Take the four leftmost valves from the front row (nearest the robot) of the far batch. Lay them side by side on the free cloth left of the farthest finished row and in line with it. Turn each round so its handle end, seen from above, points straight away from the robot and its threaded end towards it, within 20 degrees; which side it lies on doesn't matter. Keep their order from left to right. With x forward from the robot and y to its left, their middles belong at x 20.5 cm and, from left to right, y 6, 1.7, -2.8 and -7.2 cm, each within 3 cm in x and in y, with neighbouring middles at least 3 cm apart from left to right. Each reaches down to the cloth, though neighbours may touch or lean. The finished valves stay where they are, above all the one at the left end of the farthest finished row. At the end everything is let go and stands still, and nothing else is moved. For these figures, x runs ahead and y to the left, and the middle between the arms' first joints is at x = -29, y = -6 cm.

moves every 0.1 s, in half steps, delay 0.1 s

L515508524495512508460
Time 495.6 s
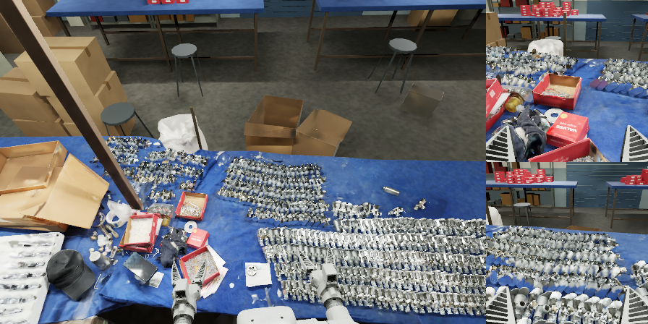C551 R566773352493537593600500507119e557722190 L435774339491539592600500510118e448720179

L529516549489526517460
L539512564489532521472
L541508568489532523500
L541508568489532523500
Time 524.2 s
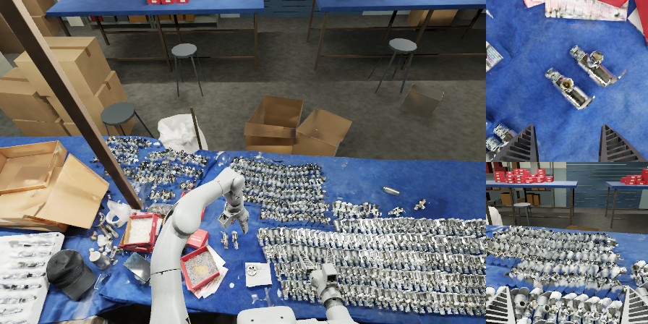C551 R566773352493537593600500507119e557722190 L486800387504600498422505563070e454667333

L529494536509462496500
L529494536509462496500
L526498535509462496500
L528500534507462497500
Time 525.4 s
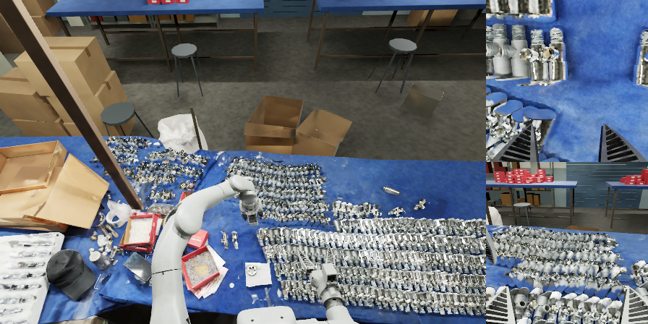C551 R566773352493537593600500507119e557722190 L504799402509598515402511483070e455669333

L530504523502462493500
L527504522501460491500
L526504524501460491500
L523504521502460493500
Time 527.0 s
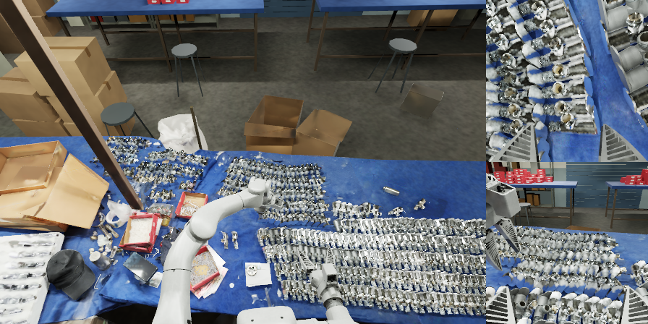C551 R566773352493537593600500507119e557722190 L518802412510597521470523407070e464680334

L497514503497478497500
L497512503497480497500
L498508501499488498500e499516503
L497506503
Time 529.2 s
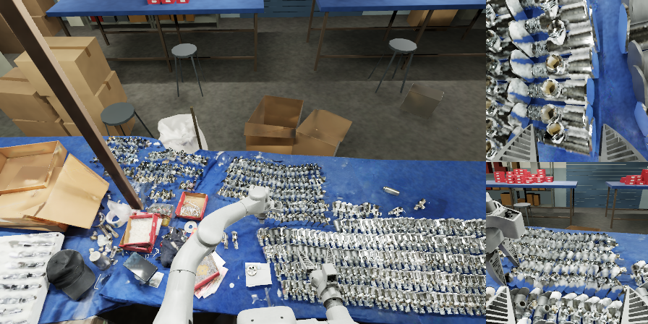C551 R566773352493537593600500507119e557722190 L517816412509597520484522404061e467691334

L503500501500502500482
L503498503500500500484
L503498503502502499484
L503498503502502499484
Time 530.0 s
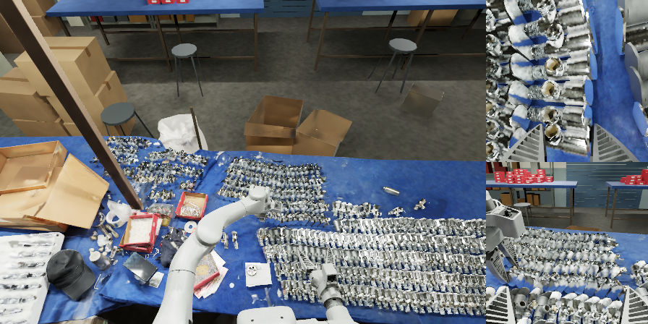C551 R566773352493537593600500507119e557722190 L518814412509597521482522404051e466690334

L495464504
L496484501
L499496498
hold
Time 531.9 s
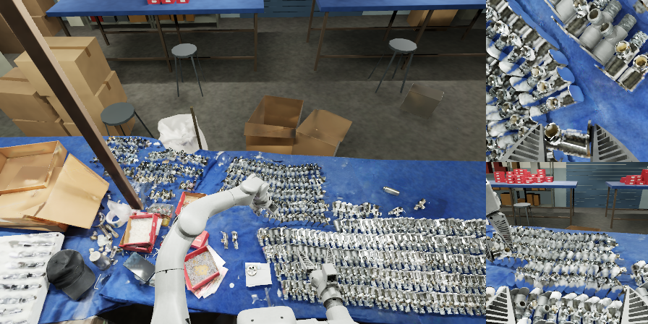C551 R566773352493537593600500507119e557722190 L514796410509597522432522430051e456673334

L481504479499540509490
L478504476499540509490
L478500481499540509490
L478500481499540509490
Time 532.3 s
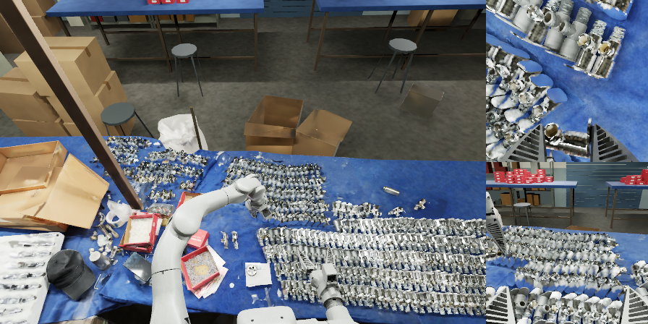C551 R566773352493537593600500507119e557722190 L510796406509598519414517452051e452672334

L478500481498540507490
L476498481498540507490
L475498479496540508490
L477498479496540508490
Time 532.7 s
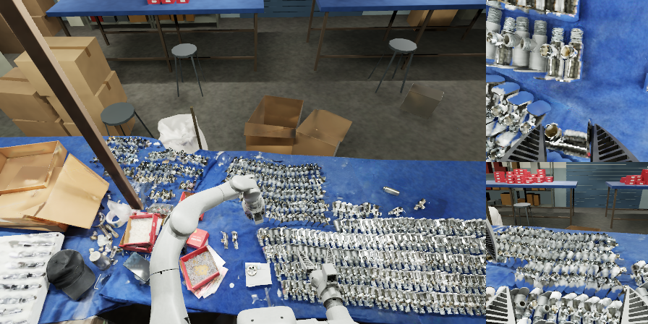C551 R566773352493537593600500507119e557722190 L506796401508599515403512478051e451671334

L475500479496540508490e492506501
L476502477496540506490e494508502
L472508470494538507490
L474506471494538507490
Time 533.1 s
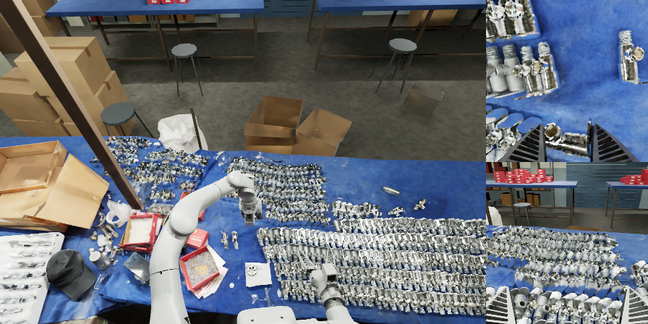C551 R566773352493537593600500507119e557722190 L501795397507599511400507506051e450671334

L475504473493540505490
L477502472493540505490
L478504470493540505490
L481504471491540504490
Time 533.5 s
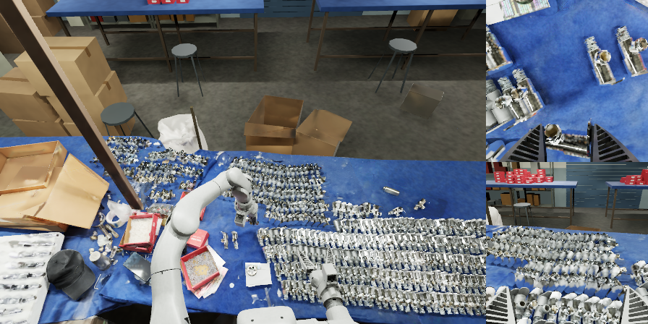C551 R566773352493537593600500507119e557722190 L496795393506600506406504533051e452671334

L481504471491540504490
L482506468491540504490
L482508468490538502490
L483508466488538502490
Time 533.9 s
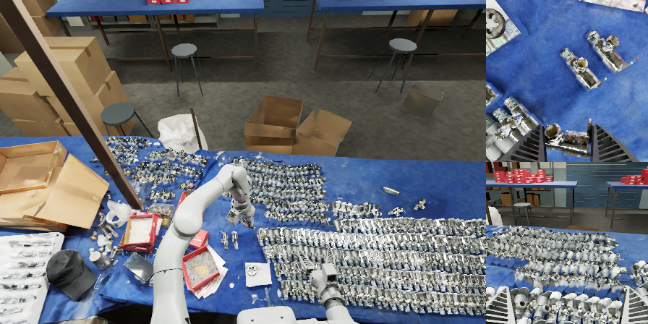C551 R566773352493537593600500507119e557722190 L492795390504600501419503559051e454672334

L485506467487538500490e525478493
L489504470489538500490e531470491
L495494491495542498490
L497496493495542498490
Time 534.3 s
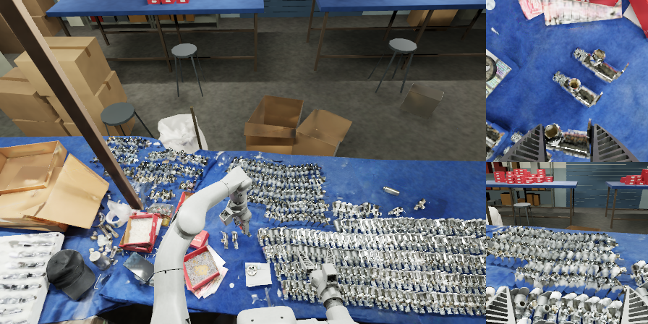C551 R566773352493537593600500507119e557722190 L488797385503600492438508578051e457670333

L496510491493540498490
L499518492493540498490e527506498
L502530493492540496490
L504538499494540496490
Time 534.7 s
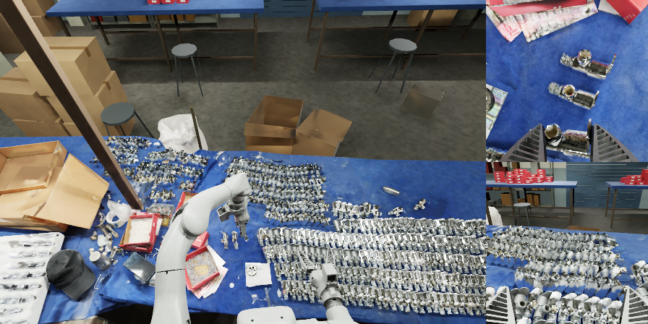C551 R566773352493537593600500507119e557722190 L487799383502599487459513590051e460669333

L502546499492536496490
L502546495492530496490
L502542495495524498490
L500526494497514499490
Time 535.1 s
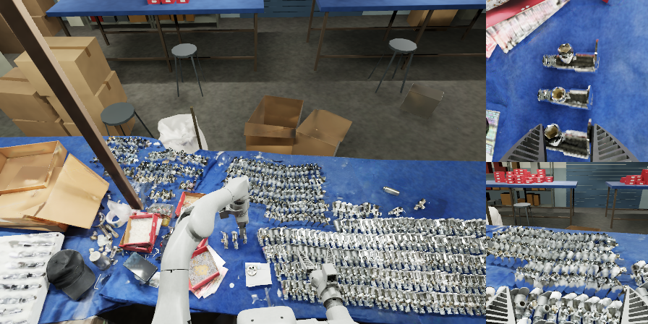C551 R566773352493537593600500507119e557722190 L487807384501598482486518597050e464676334

L500520496
L497520499e518516497
L496522500e520518497
L503516503
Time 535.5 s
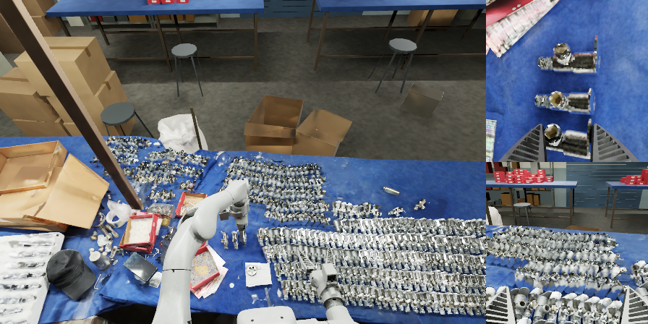C551 R566773352493537593600500507119e557722190 L487811383500598480490519598050e465679334

L501510502
L499512498
L497514499
L497516499
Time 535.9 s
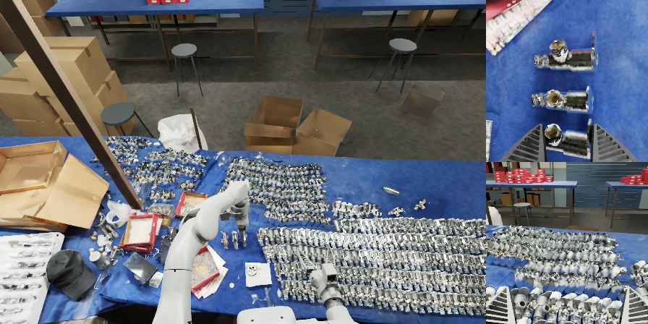C551 R566773352493537593600500507119e557722190 L488813383500598481490519598050e467680333

L498514501
L498510501
L498508501
L496506500499500503521
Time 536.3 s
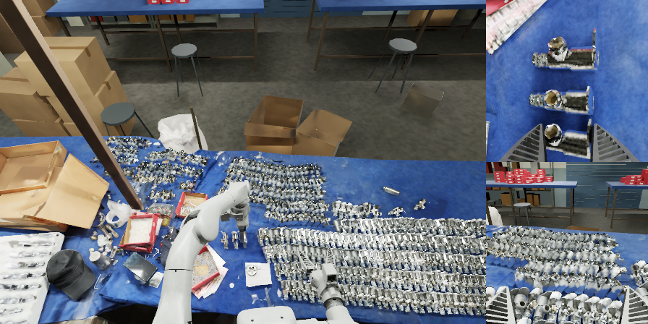C551 R566773352493537593600500507119e557722190 L488815383501598481490519598050e467682334

L496504500499500503521
L497504499500500500517
L495504498
hold
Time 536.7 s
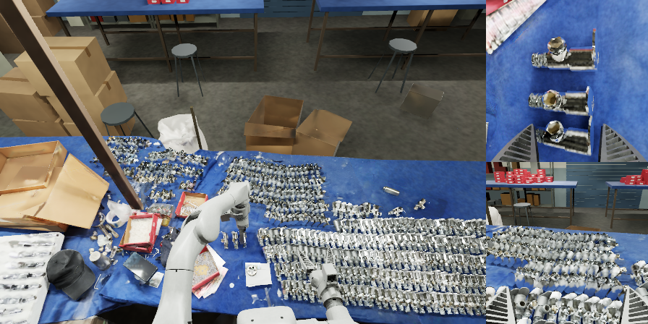C551 R566773352493537593600500507119e557722190 L488815383500598481490519598069e468682333

Le510502498
Le510502498
L505496507
hold
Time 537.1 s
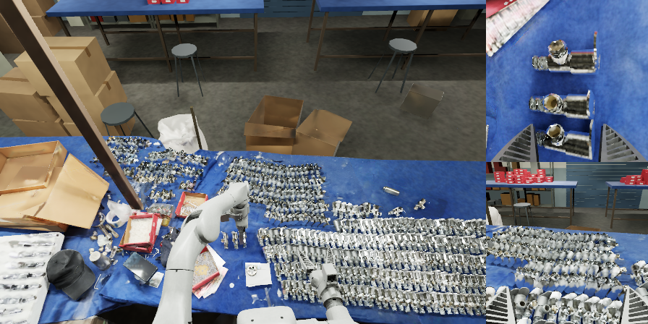C551 R566773352493537593600500507119e557722190 L487815383500598481490519598070e468682333

hold
hold
hold
hold
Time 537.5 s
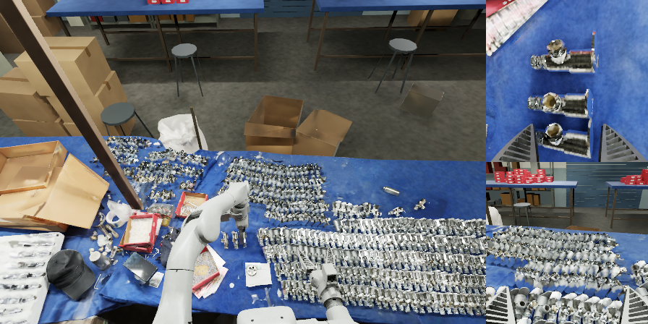C551 R566773352493537593600500507119e557722190 L487815383500598481490519598070e468682333

hold
hold
L500478500503484503500
L503456501506468504500
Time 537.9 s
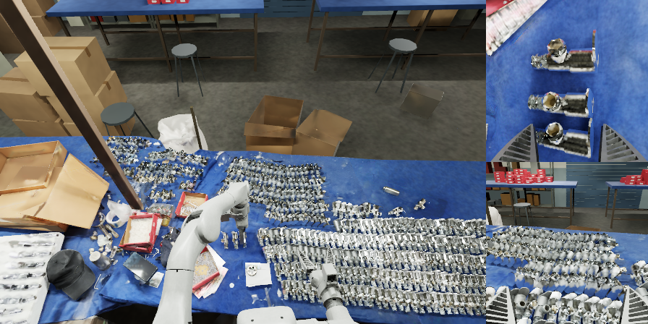C551 R566773352493537593600500507119e557722190 L488815383501598481488519597070e468681333

L497444503507462506500
L494444507508462505500
L498452507508460505500
L499460509506460504500
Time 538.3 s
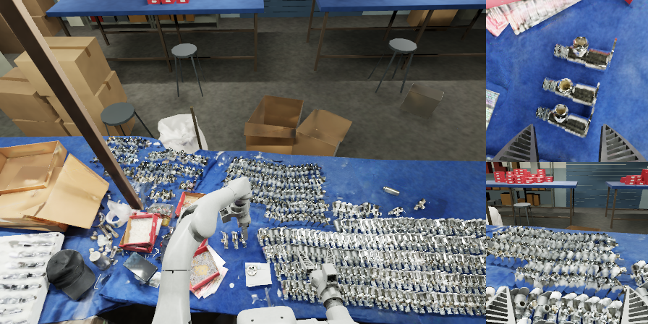C551 R566773352493537593600500507119e557722190 L490805384503599487463513592070e466672332

L501474508506460504500
L505482513508460504500
L507492512507460502500
L506502511504460500500
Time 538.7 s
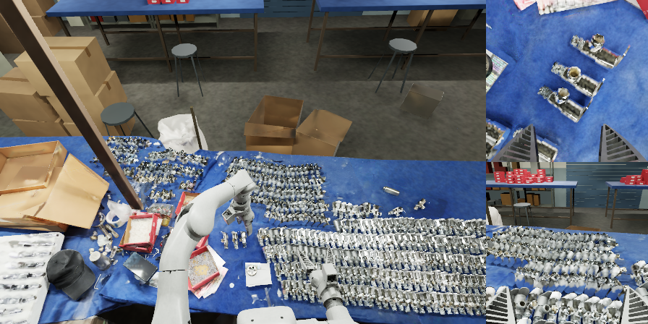C551 R566773352493537593600500507119e557722190 L493799387504600494438507578070e464669332

L506506511504462500500e505510502
L511506513504462500500e508508499
L518498525508462499500
L521500522507462497500
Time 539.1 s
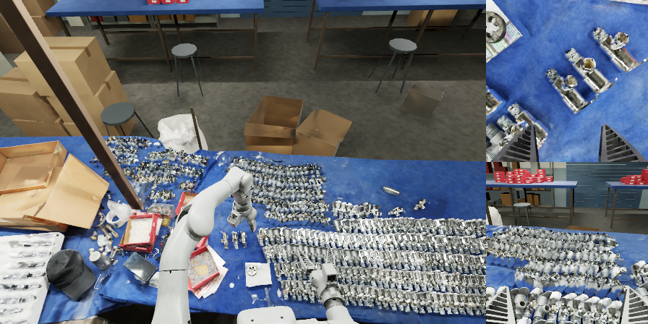C551 R566773352493537593600500507119e557722190 L495800389506600498420506560070e463670332

L519504523506462498500
L519504523506462498500e503504501
L522504524506462498500
L524500523505464496500
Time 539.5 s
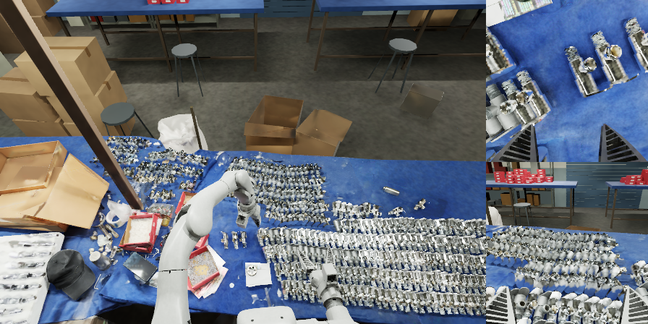C551 R566773352493537593600500507119e557722190 L501800394508600505405506532070e462671333

L526502522505464496500
L524502523504462494500
L522502524504462494500
L522500524504462494500
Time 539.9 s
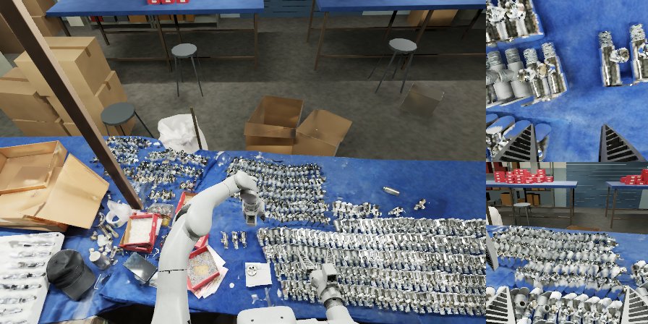C551 R566773352493537593600500507119e557722190 L507800399510599511401509506070e462671333

L527500522502462493500
L525500521502460493500e487510505
L524504519502462493500e487512505
L520510514499462492500
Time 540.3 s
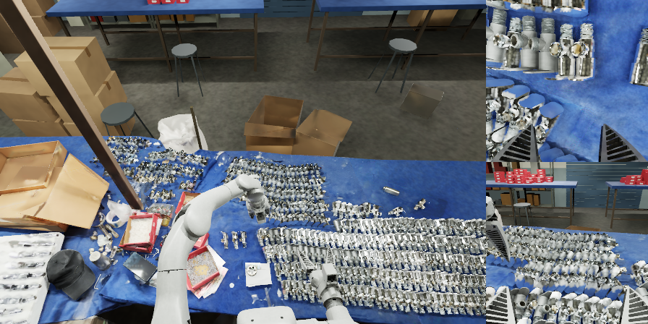C551 R566773352493537593600500507119e557722190 L512798404511598516403514478070e461671333

L523508515499462492500
L525506514499462492500
L525508510498462490500
L522508509498462490500
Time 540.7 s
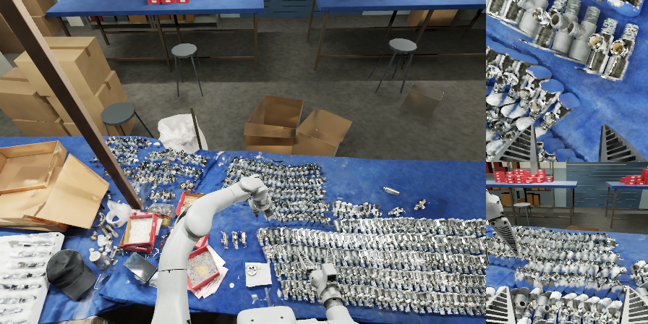C551 R566773352493537593600500507119e557722190 L517799409512597520415520452070e461673334

L520506507496462491500
L520506507496462491500
L516506509497462493500
L514506508496462491500
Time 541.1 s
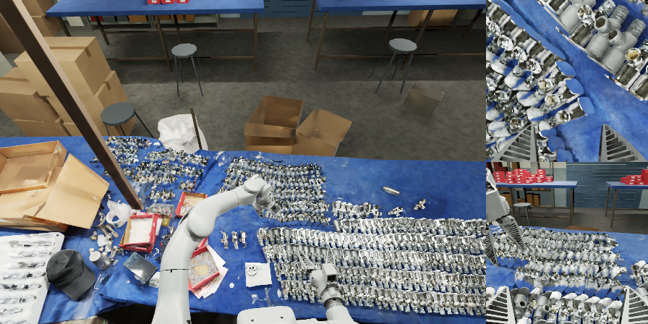C551 R566773352493537593600500507119e557722190 L520799411513597521430524433070e463675334

L513508506495462491500e501524504
L508512505495462491500
L501524497493464492500
L501522497493468494500
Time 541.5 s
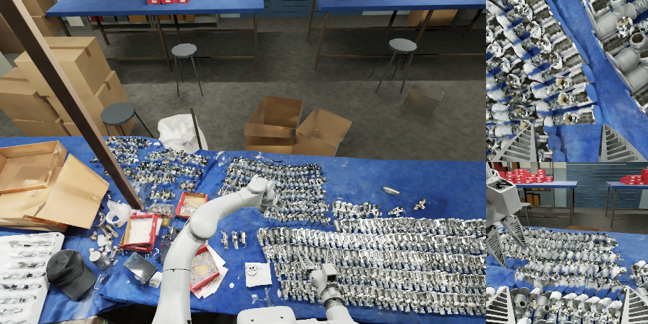C551 R566773352493537593600500507119e557722190 L522800413513597522456525414070e464679334

L504516499496478495500
L506514498496482495500
L504514499496480495500
L502516499496478495500
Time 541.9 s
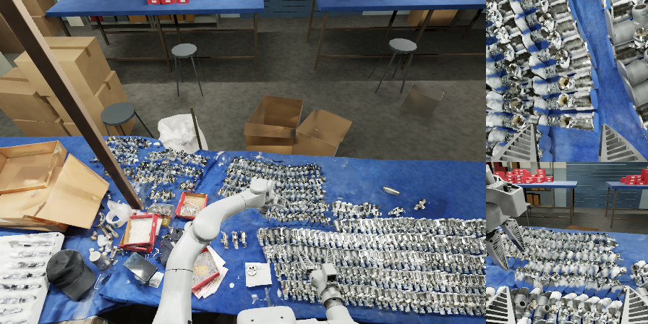C551 R566773352493537593600500507119e557722190 L523802413512597521472523407070e466681334

L504514499496482495500
L504510499497492499500
L504506499
L503504497
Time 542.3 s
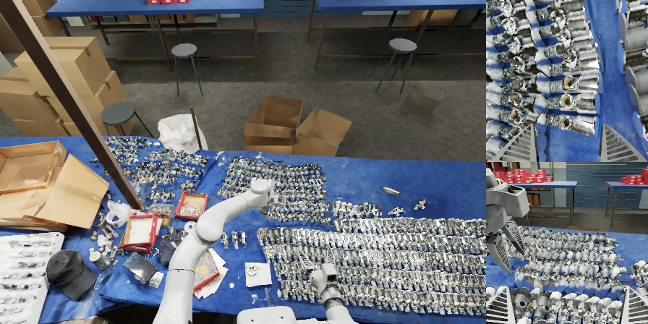C551 R566773352493537593600500507119e557722190 L523804413512597520482522404070e468684334

L499504496
L499504496
hold
hold
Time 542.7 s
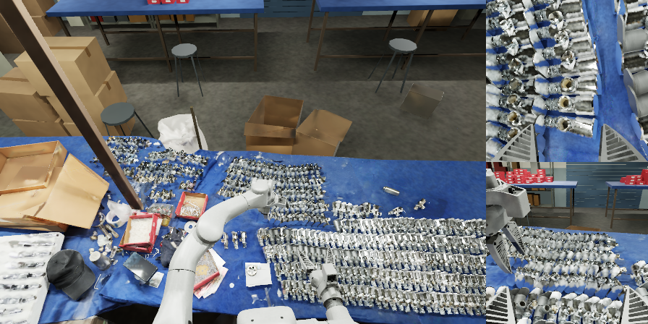C551 R566773352493537593600500507119e557722190 L523804412512597520482522404070e468684334

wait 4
L496520501502510499500
L493540503501520497500
L496546500499516498500
L500544500
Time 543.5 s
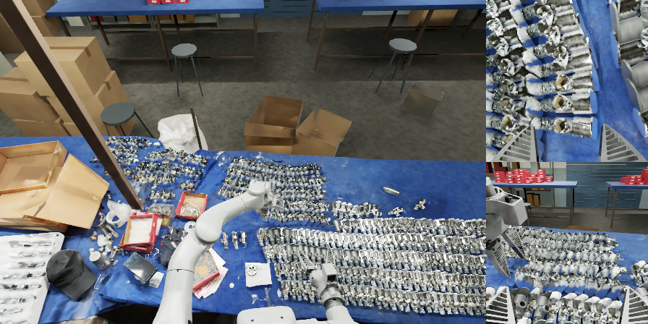C551 R566773352493537593600500507119e557722190 L522809413514597520474523406070e467686334

L505534496
L507526495e502520499
L504512500
L504508494
